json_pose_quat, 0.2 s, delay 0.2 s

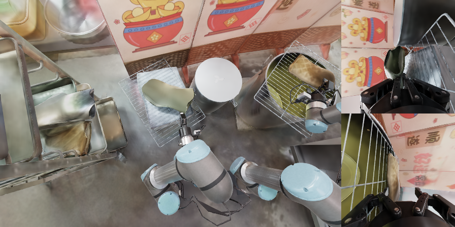R 544 -613 549, 77 -58 -27, 21 -17 96, 85. L 497 147 379, 98 5 -21, -21 -1 -98, 10. Camera 293 288 1302, 21 -8 -97, -11 -99 6
{"right": {"position": [0.544, -0.613, 0.549], "rotation": [0.539, 0.714, 0.355, 0.272], "gripper": 0.085}, "left": {"position": [0.497, 0.147, 0.379], "rotation": [0.455, -0.563, 0.536, -0.435], "gripper": 0.010}}

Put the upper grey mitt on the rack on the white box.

{"right": {"position": [0.544, -0.613, 0.550], "gripper": 0.084}, "left": {"position": [0.496, 0.144, 0.375], "rotation": [0.392, -0.492, 0.606, -0.486], "gripper": 0.000}}
